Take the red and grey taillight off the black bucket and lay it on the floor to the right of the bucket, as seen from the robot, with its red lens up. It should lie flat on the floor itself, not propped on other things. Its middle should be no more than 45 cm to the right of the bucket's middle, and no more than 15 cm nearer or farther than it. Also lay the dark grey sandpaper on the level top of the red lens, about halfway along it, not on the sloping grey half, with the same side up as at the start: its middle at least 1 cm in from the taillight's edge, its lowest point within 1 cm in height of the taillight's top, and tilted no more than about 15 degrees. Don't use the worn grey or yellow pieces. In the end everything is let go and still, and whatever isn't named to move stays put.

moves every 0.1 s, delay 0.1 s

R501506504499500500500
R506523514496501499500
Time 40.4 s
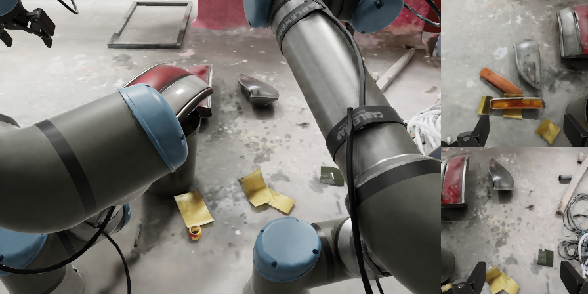C540 R552596453503587549600499495088 L393596459500588548600501498088

R513550527491503499500
R522577534486505499500
R532599534483506500500
R541615526481506501500
R548624513481507502500
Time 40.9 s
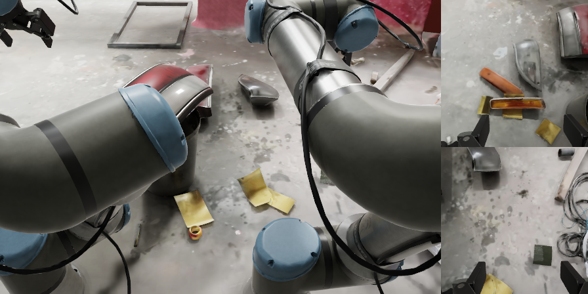C540 R563631467507596529599497488088 L393596459500588548600501498088

R549625497481507504500
R545618482483507505500
R537603474485506506500
R527579473489505505500
R516549480493503503500
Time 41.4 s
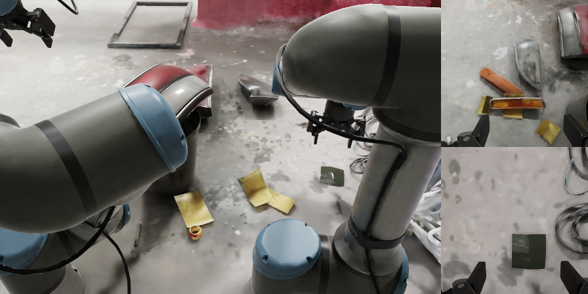C540 R582682460501600503598500479088 L393596459500588548600501498088

R507521490497501501500
R502506498
R500501500
hold
hold
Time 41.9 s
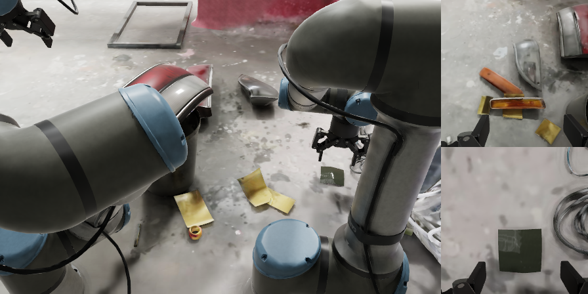C540 R584687458500600500597500478088 L393596459500588548600501498088

hold
L499507499498501499500
L499527496494502494500
L499554490487505487500
L502576482482507479500
L509588473480509472500
L520589465481509464500
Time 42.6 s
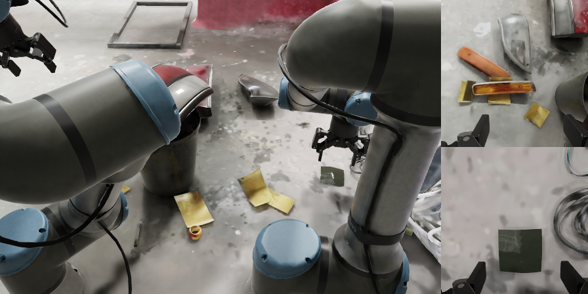C540 R584687458500600500598500478088 L394617454520593531598481492088

L532581460484508457500
L542563459488505452500
L548542464493501449500
L549519472498496449500
L544499482503491451500
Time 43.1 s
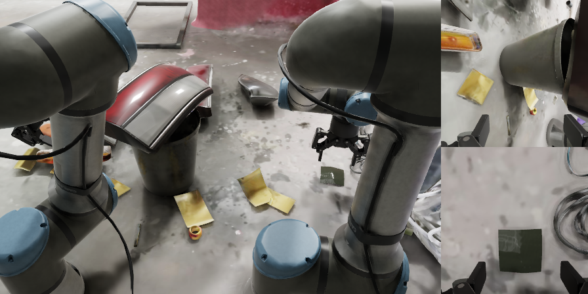C540 R584687458500600500598500478088 L413648436585551512552415494088

L534484492505487455500
L523476500506485460500
L513475504506485467500
L506478506505487476500
L502486505503492486500
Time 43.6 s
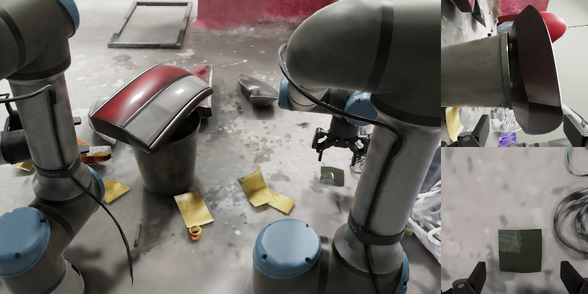C540 R584687458500600500598500478088 L424638435594493534496401490088

L500494502501497494500
hold
hold
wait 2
R500504500 L506499501
R500508499 L511498501500499500500
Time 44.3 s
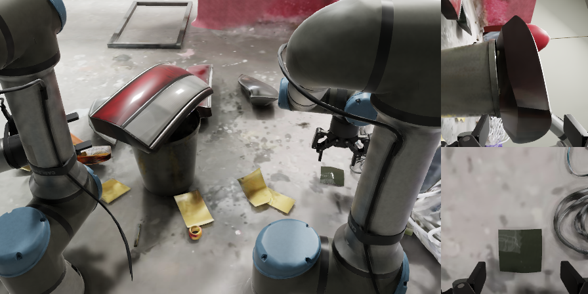C540 R584687458500600500598500478088 L424637435592488536491401489088

R499512499 L516498502
R499512499 L515498501500498500500
R499508499 L510499501
R499507499 L508499501
R499508499 L509499502
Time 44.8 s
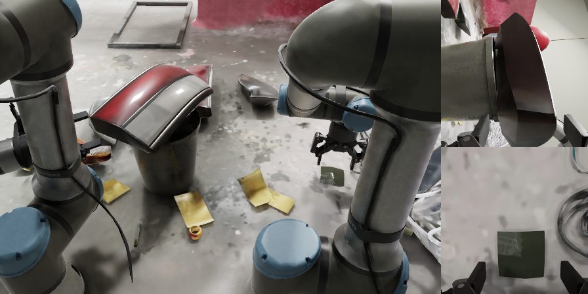C540 R583691458500600500598500478088 L429636436592488538491401489088

R499509499 L510499502
R500508499 L509499501
R500507499 L508499501
R500507499 L509499501
R500506499 L508499501
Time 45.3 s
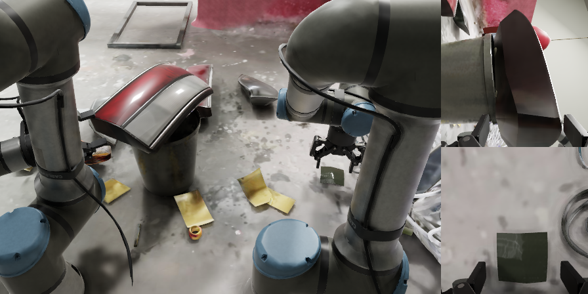C540 R583694457500600501598500478088 L434636437592488538491401489088

R500506500 L507499501
R500506500 L506499501
R500506500 L505500501
R500505499 L505500501
R500504499 L505500501
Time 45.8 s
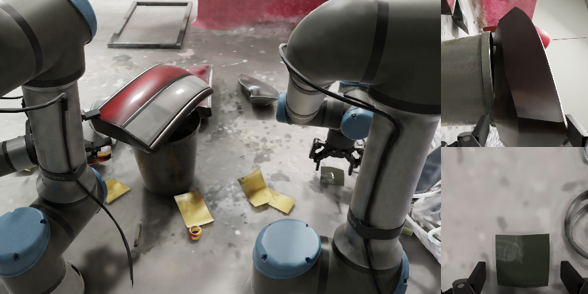C540 R583696458500600501598500478088 L436636437592488538491401489088

R500504499 L505499501
R500503500 L503499501
R500503500 L503499500
R500503500 L503500500
R500503500 L503500500
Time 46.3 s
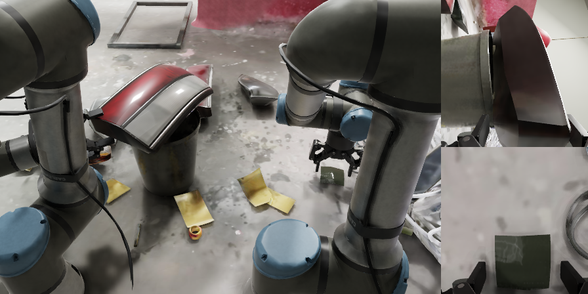C540 R583697458500600501598500478088 L438635437592488538491401489088

R500503499 L503500501
R500503499 L503500501
R500504499 L503499501
R500504500 L503499500
R500503500 L503499500
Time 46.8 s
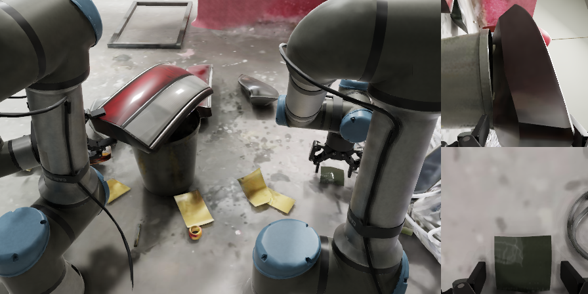C540 R583698457500600501598500478088 L439635438592488538491401489088

R500503500 L503500500
R500503500 L503500501
R500503500 L503500501
R500502499 L502500500
L501500500
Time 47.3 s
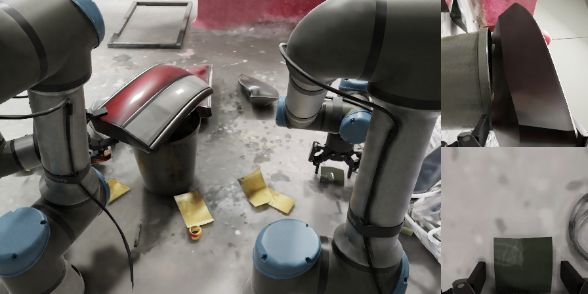C540 R583699458500600500598500478088 L440635438592488538491401489088

hold
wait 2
R500501500500499500468 L500500500500500500460
R500501500500499500468 L500500500500500500460
R500501500500500500469 L500500500500500500460
R500501500499500500483 L499498499500500500460
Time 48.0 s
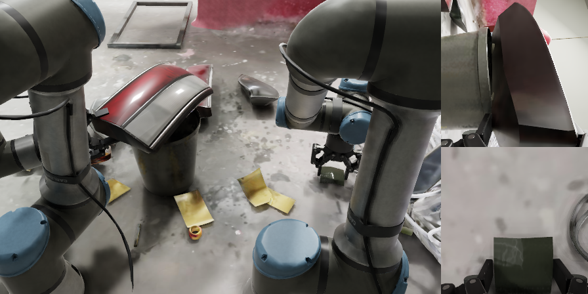C540 R583699457500600501598500479066 L440635438592488538492401489082

R500501500499500500491 L500498500500500500460
R500500499499500500490 L499498499500500500460
R500500500500500500491
hold
R500500500
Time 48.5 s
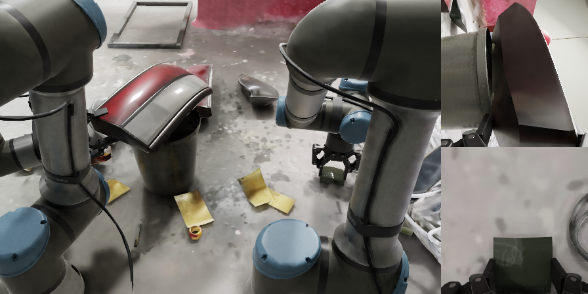C540 R583699457500600500598500478066 L440635438592488538492401489082

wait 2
R500498500 L500498500
R500496500 L500496500
R500492500 L500493500
R500490501 L500491500
R500487501 L499489500
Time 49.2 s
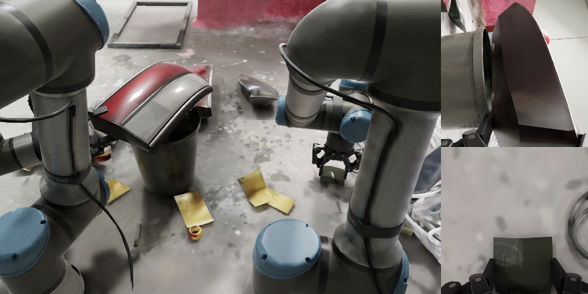C540 R583697457500600500598500478066 L440633437592488538491401489082

R500486501 L499487500
R500485501 L499486501
R500485501 L500485500
R500486501 L500486501
R500487501 L500487500
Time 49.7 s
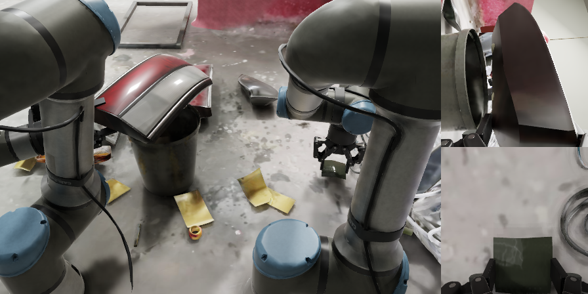C540 R583691457500600500598500478066 L440627437592488538491401489082

R500492501 L500493500
R500496501 L500497500
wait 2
L499498501
L498494505500503500490
L497488511499507500490
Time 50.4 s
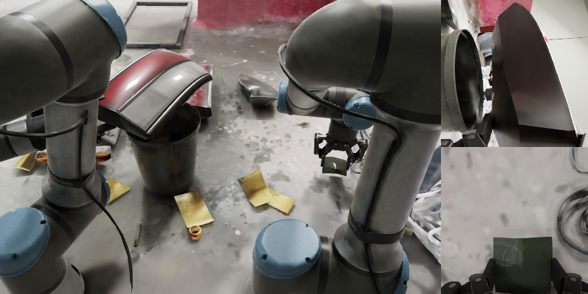C540 R583689457500600500598500478066 L440624438592488538491401489082

L497483520498512500490
L500481529498514500490
L507483539498517500490
L518487547497518500490
L531492554497520500490
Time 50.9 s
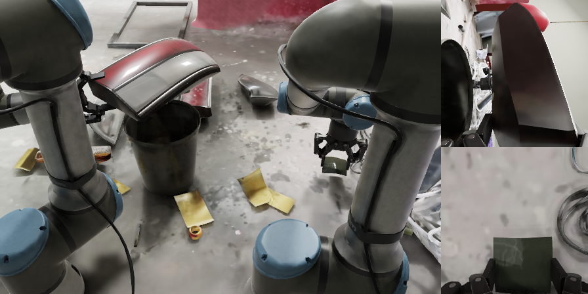C540 R583689457500600500598500478066 L441617452598489515490401494082

L546499557497520500490
L562506557497520501490
L575512551497519501490
L582517542497518502490
L582520531498516501490
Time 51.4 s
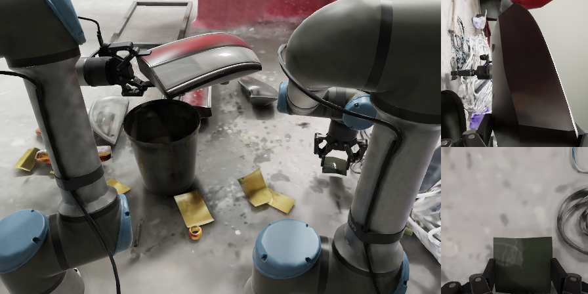C540 R583689457500600500598500478066 L469619477598490485490401503082

L576520520498513501490
L562516512499510501490
L539510505500506501490
L517504502
L504501501
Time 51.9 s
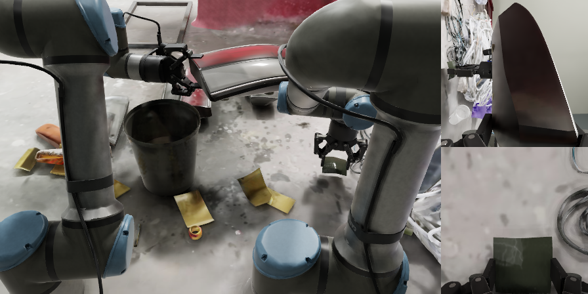C540 R583689457500600500598500478066 L494626483595491471492400506082

hold
hold
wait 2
L501506501
L503522503500501502490
L507543505500501503490
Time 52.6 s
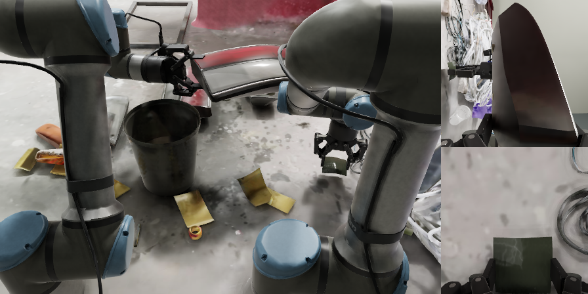C540 R583689457500600500598500478066 L494628484595492471493400505082

L510562507500501505490
L513574507500500505490
L514578505500500505490
L514575502500500505490
L513566500501500504490
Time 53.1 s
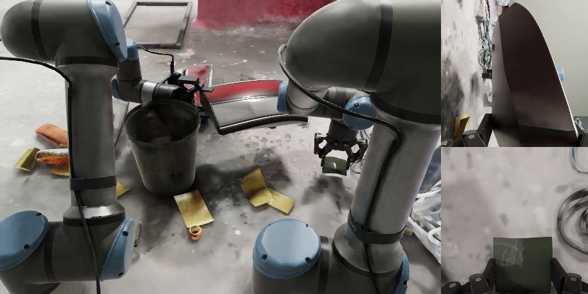C540 R583689457500600500598500478066 L500660486595499470501400505082

L510552499500500504490
L507533499
L503515500
L501504500
hold
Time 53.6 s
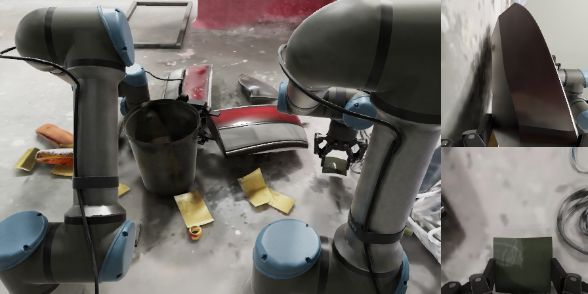C540 R583689457500600500598500478066 L503675486595502470504400505082

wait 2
L500501500
L500502500
L500503500
L500504500
L500504500
L500503500
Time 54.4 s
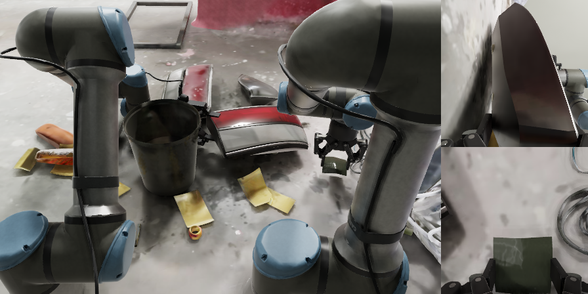C540 R583689457500600500598500478066 L503676486595502470504400505082

L500503500
L500503500
L500503500
L500503500
L500503500
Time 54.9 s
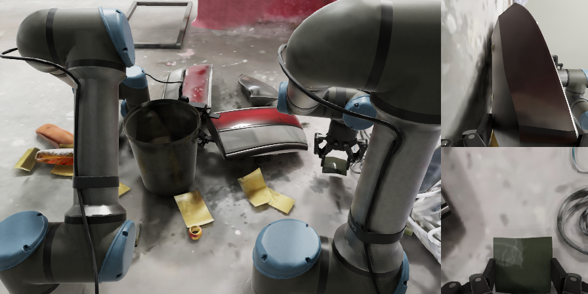C540 R583689457500600500598500478066 L503677486595502470504400505082

L500503500
L500502500
hold
hold
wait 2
L500500500500500500514
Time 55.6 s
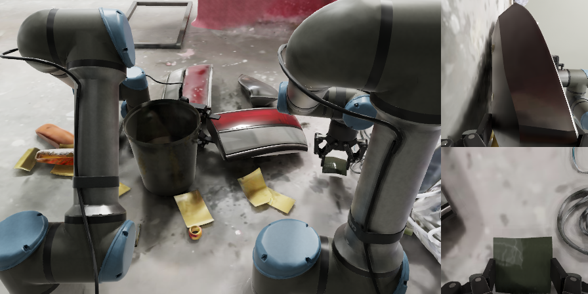C540 R583689457500600500598500478066 L503678486595502470504400505082

L500500500500500500507
L500500500500500500507
hold
hold
hold
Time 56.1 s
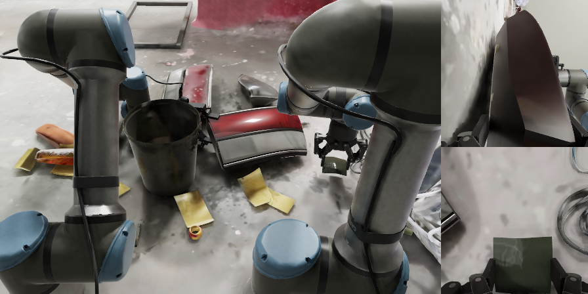C540 R583689457500600500598500478066 L503678486595502470504400505088

hold
hold
hold
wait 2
R500497500 L497501498
R500494500 L495501496501500501500
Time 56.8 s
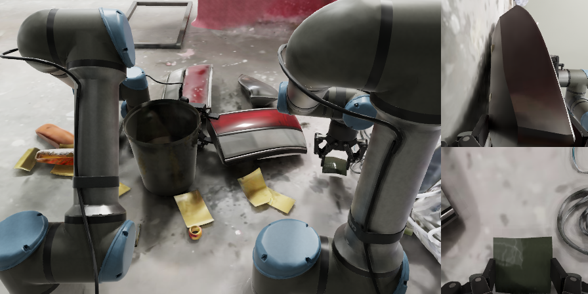C540 R583689457500600500598500478066 L503678486595502470504400505088

R500492500 L493502494503502504500
R500492500 L493502494504503506500
R500492500 L494505493505504508500
R500492500 L494506493505504509500
R500492500 L495508492507505511500
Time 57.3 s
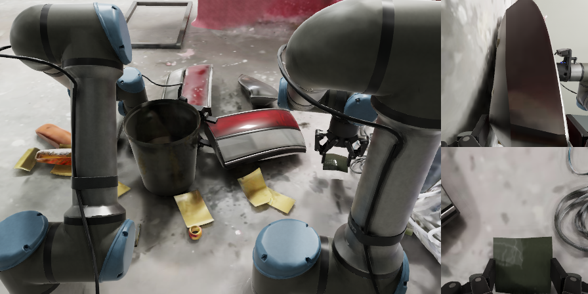C540 R583686457500600500598500478066 L500680483593513466514401498088

R500492500 L495508491507506512500
R500492500 L496509491507506512500
R500492500 L496508492507506512500
R500492501 L495506493505504508500
R500492501 L494503494503503506500
